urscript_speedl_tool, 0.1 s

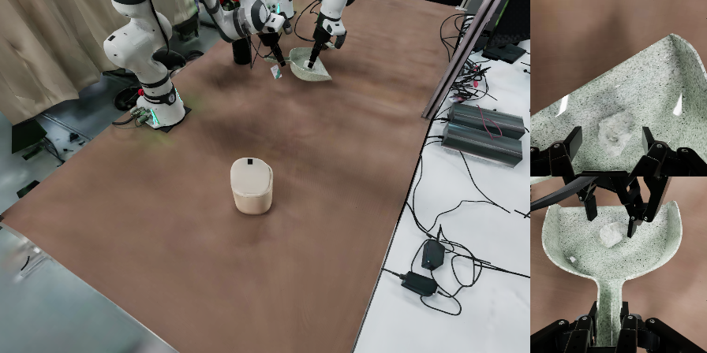R 65 727 1178, 43 90 10, 22 0 -98, 28. L 205 756 1209, -22 98 0, -30 -7 -95, 74. Camera 851, -1 80 59, 100 1 0

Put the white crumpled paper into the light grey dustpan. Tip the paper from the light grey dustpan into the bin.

speedl(in_tool([0.000, 0.000, 0.000, 0.00, 0.00, 0.00]), a=5) # right
rq_move(254) # right
speedl(in_tool([0.003, 0.005, -0.151, 0.00, 0.00, 0.00]), a=5) # left
rq_move(41) # left
